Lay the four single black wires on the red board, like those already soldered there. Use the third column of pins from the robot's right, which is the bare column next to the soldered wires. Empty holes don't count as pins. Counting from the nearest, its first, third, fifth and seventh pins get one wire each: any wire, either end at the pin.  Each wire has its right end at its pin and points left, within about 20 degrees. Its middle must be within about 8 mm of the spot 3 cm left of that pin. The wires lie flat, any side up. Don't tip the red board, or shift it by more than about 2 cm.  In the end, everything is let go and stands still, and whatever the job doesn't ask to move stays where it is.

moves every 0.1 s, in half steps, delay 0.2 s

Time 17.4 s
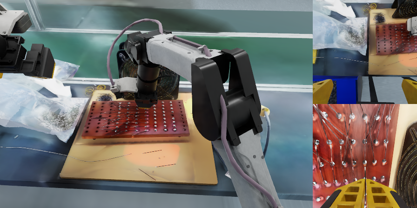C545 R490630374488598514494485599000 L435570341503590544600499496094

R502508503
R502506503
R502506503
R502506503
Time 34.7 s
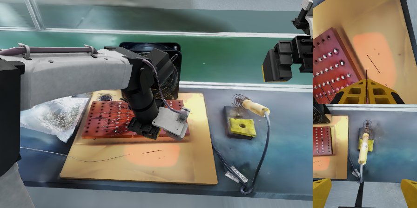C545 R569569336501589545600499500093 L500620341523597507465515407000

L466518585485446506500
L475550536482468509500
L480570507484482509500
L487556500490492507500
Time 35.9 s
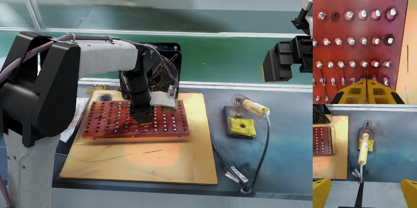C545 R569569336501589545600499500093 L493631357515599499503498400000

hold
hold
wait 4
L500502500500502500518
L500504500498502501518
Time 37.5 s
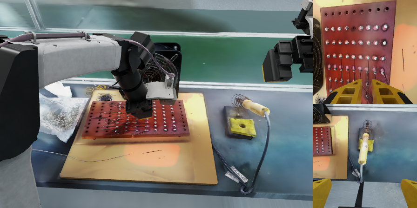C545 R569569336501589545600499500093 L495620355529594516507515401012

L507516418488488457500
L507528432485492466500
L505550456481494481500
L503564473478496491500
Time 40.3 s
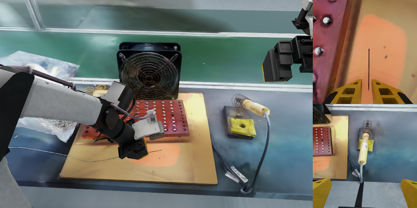C545 R569569336501589545600499500093 L494640338551585510521499402012

L502512493
L502512493
L502512493
L502512493
L501510494
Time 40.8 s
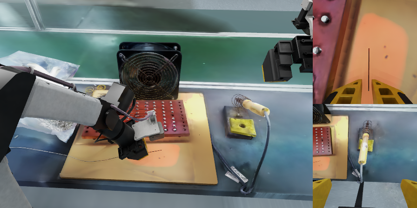C545 R569569336501589545600499500093 L494641338551585510521499402011

L500508497
L499508496
L498506497
L498506497
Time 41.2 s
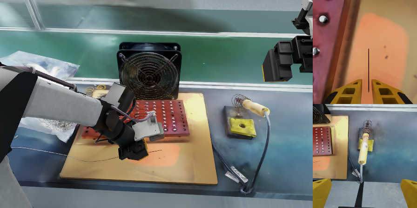C545 R569569336501589545600499500093 L494641338552585510520499402011

L498506497
L498506497
L498506497
L498506497
L498506497
L498506497
L496514495495500504500
L494522492494500505500
L496522491494500505489
L496524491492500506489
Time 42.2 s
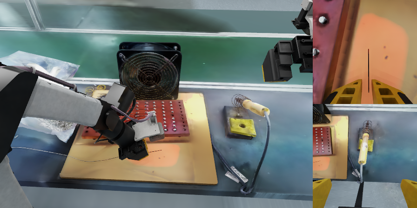C545 R569569336501589545600499500093 L494641338552585510520499402011

L490518490493500508500
L490518493493498508500
L495462504510498500500
L501408514525498494500
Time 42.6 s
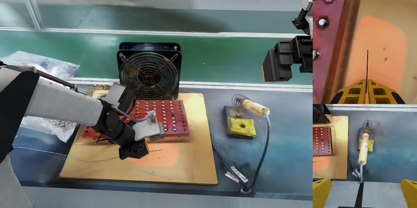C545 R569569336501589545600499500093 L495641338553584509519499402001

L500384513532498489500
L508368521538498484500
L506380515534500485500
L504390512532500486500
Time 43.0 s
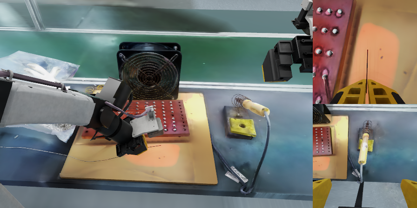C545 R569569336501589545600499500093 L494632337555582515520505402001

L500402557522508496500
L492412600512516506500
L484446619500524510500
L473478605494530509500
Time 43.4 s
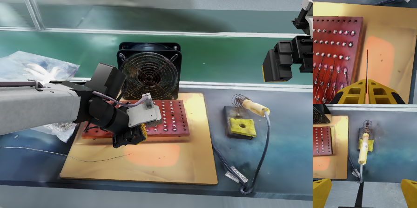C545 R569569336501589545600499500093 L494621340556580519518511402001

L479526545491524504500
L489554508494518499500
L498540494498510497500
L499528496499504496500
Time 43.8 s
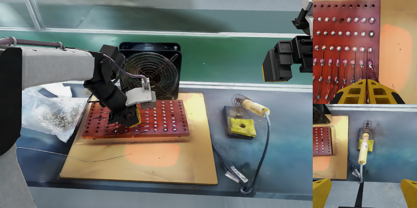C545 R569569336501589545600499500093 L489625351550586504507500400001

L504506505504502495500
L504498505
L502496503
L500496503
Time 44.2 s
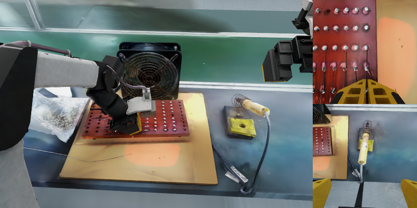C545 R569569336501589545600499500093 L489631350551586500503498400001

L500496503
L500496503
L500496503
L498496504
L498496504
L500496503
L500496503
L498496501
L498496501
L498496501
L498496501
L498496501500500500518
L498498501500500500518
L500458507513500498512
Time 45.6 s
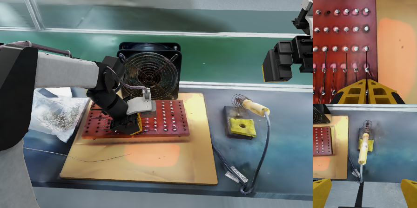C545 R569569336501589545600499500093 L489631350552585500503499400003

L502418513525500494500
L520378540524502492540
L536356563517502493540
L536396555503502498540
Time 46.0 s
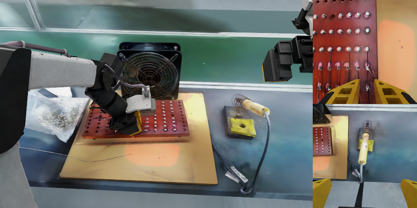C545 R569569336501589545600499500093 L489627350552585504503502400028

L525450531487502502537
L516496501481502504525
L516502505491502502508
L516488508
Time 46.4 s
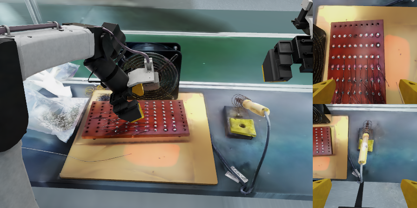C545 R569569336501589545600499500093 L491612356552586502503501400090

L517480510
L516482508
L516482508
L512488506
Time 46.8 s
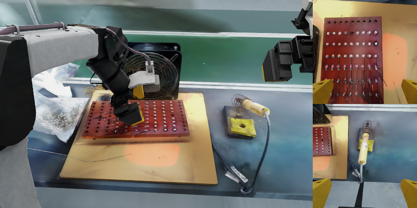C545 R569569336501589545600499500093 L491614356551586500503498400094

L507496502
hold
hold
hold
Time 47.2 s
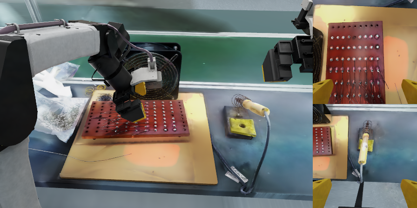C545 R569569336501589545600499500093 L493612357551586501503499400094

hold
hold
L502508499501500502460
L503516498501500504460
L502532496500500510460
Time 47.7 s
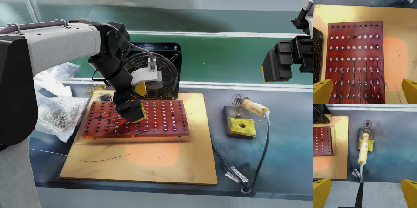C545 R569569336501589545600499500093 L493612357551586500503499400083

L496550498499498516464
L489568496497498520475
L483580490492496523493
L480582490494496522500
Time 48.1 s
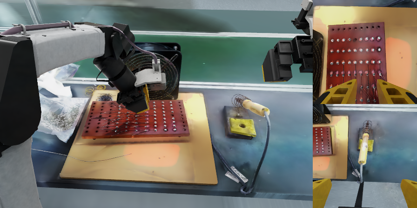C545 R569569336501589545600499500093 L495614358549587502502501400022

L481578491496496518500
L483566490497498512500
L484558489496498511500
L483546490496498508500
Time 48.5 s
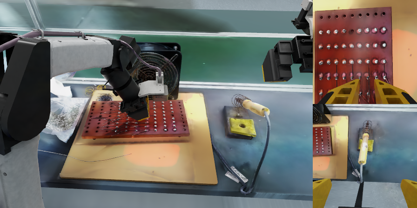C545 R569569336501589545600499500093 L494624358543590501502500400019

L483538490496498508500
L483530490495498506500
L484526492496498505500
L486524491496498505500
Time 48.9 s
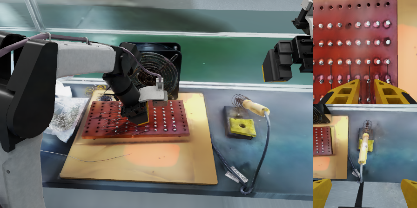C545 R569569336501589545600499500093 L494628358542591501503500400019

L486520491496498505500
L484520489496498505500
L484520489496498505500
L487516492
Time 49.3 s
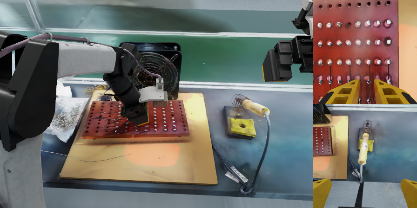C545 R569569336501589545600499500093 L494629358541591500503499400019

L493510498
L496504501
hold
hold
